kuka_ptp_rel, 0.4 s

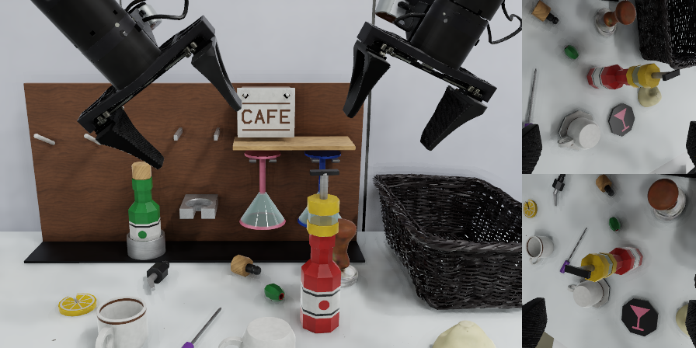R joints 15 104 -98 22 73 -1, 386 -125 247, 15 43 -89, 23 -89 -39, 100. L joints -15 96 -79 -39 58 6, 364 90 246, 22 -61 -76, -13 -79 59, 100. Camera -185 29 355, 96 -2 -28, -2 -100 0

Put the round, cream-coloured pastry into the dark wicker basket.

R: PTP_REL {A1 -0.66, A2 -3.76, A3 11.05, A4 -2.38, A5 -5.82, A6 -9.72}
R: GRIP(81.8)
